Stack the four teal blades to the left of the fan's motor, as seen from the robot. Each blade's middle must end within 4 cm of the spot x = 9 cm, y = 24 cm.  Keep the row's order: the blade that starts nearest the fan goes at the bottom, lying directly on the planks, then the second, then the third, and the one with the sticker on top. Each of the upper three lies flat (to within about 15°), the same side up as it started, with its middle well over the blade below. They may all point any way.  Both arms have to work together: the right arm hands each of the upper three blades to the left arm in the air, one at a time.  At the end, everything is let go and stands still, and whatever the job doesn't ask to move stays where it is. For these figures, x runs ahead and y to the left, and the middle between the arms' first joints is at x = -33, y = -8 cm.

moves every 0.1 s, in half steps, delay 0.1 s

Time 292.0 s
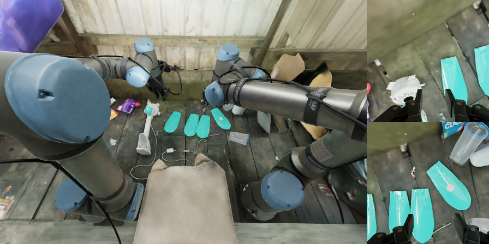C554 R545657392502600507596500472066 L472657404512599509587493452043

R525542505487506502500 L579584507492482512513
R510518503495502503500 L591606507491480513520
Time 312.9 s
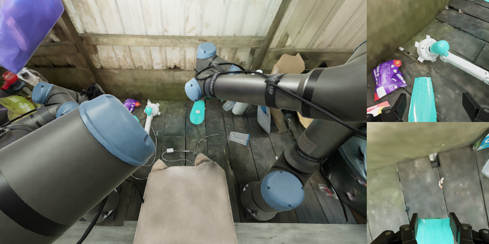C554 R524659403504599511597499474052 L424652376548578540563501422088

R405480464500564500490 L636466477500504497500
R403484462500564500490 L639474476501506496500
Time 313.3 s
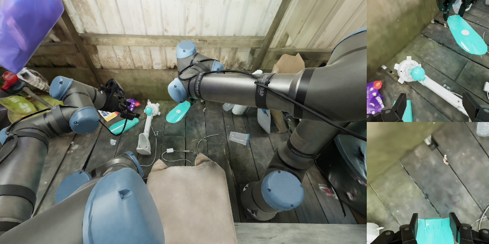C554 R506655396508599509578499437052 L448644372550577539561501420088

R439492476500542500490 L587498482
R456496484500530500490 L560500488
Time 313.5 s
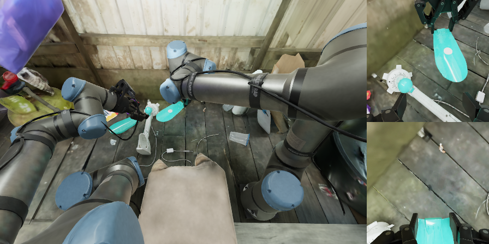C554 R499654393509599508566500425052 L458644370551577538560500420088

R480498493500512500490 L525502495
R491498495 L511504496
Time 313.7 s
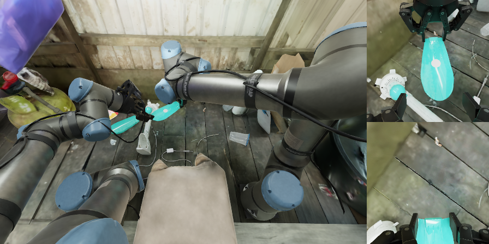C554 R496654392509599507560500420052 L463644369552577538559500420088

hold
hold
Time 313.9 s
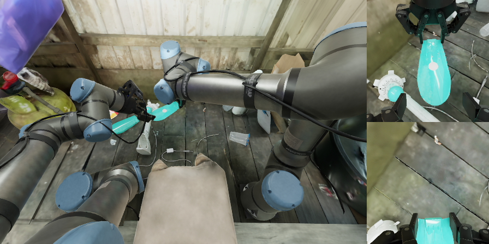C554 R495654392509599507559500419052 L464644369552577538559500420088

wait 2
L512510508
L522520514
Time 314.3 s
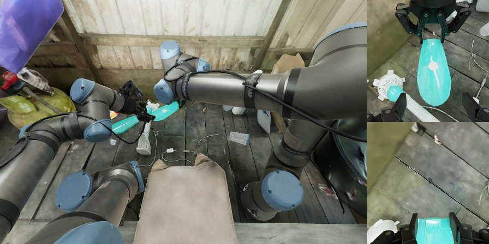C554 R495654392509599507559500419052 L464644369552577538559500420088

L545542528503498500500
L557556535
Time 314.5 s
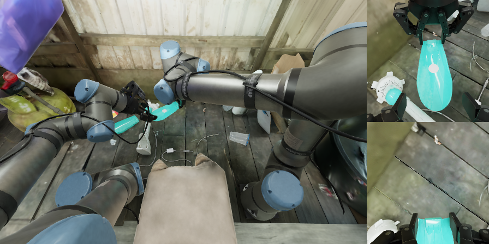C554 R495654392509599507559500420052 L466646371551577539560500420088

L552552531
L536538520
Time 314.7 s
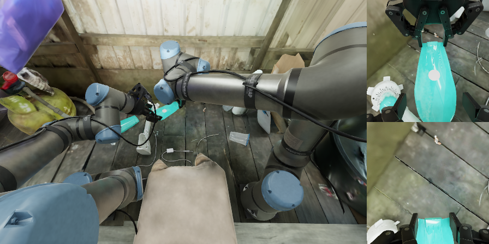C554 R495654392509599507559500420052 L471651374551576540560501420088

L515516507500498500473
L507508504500500500473
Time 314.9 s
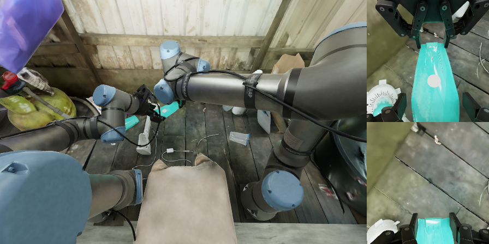C554 R495654392509599507559500420052 L474654376551576540560501420087

L500500500500500500474
L502500501500500500485
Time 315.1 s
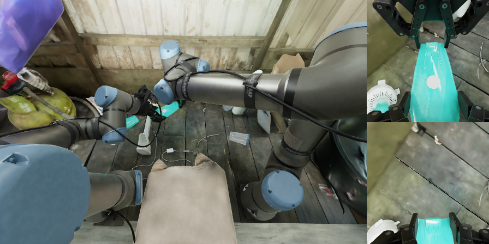C554 R495654392509599507559500419052 L474655376551576540561501421076

L502500501498500499485
L502500501500500500485
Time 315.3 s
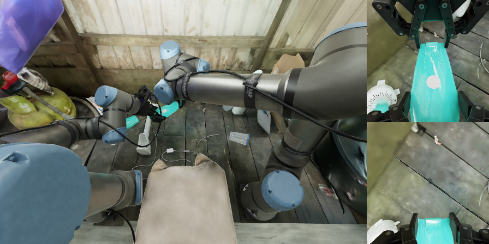C554 R495654392509599507559500419052 L475655376551576540561501421075

hold
R500500500500500500521
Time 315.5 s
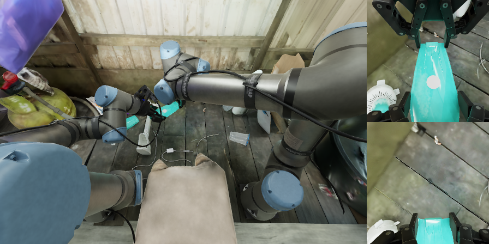C554 R495654392509599507559500419052 L475655376551576540561501421075

R500500500500500500521
R512494510500500500521 L489500491
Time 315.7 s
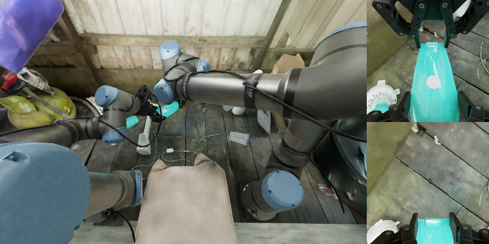C554 R495654392509599507559500419056 L475655376551576540561501420075

R526488519500500500511 L476500482
R559474542 L442500466
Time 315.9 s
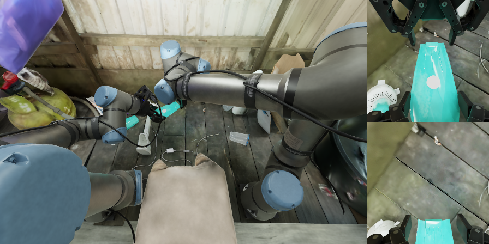C554 R496653393509599507559500420073 L474655375551576540560501420075

R581464559 L416500460
R598456573 L385500465499498502490
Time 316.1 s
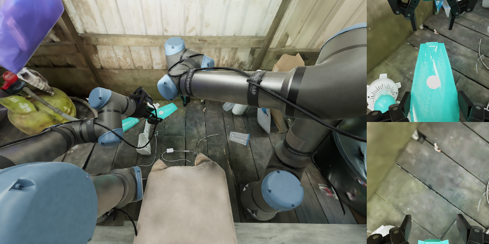C554 R502651396509599507559500420072 L468655372551576540560501420075

R598456573 L370500476499496502490
R574466555 L360502485499496504490
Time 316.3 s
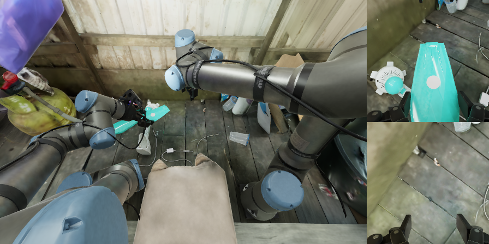C554 R511647403509599507559500420072 L457655369550577540561501421075

R551476539 L359500490
R523490517 L370504489500498503490
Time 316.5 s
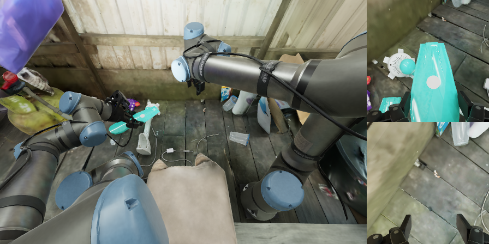C554 R517644408509599507559500419072 L445655368549577540562501421075

R511496509 L381506485500496503490
L415508485
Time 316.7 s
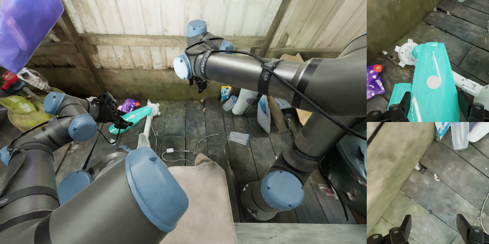C554 R519643409509599507559500419072 L433656366548578540562502422075

L441504489
L475502495
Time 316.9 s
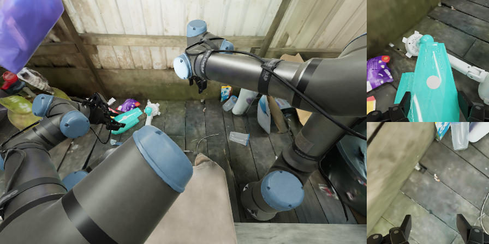C554 R519643409509599507559500419072 L425656365547578541563502423075

L488500498
hold
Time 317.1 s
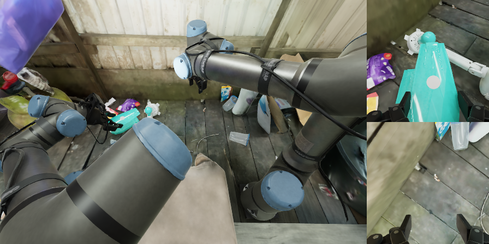C554 R519643409509599507559500419072 L423657365547578541563502423075

hold
L491508511
L482516521
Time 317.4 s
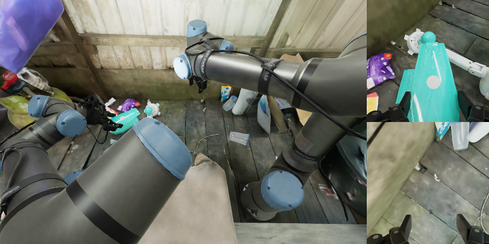C554 R519643410509599507559500419072 L423657365547578541563503423075

L465542544
L452558562
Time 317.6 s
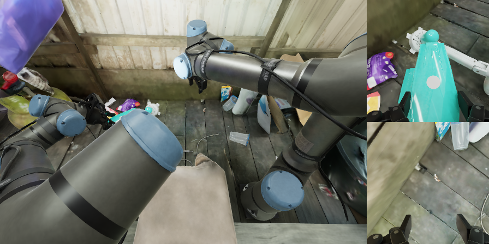C554 R519643410509599507559500419072 L421659367547578541563503423075

L454592560
L463610550
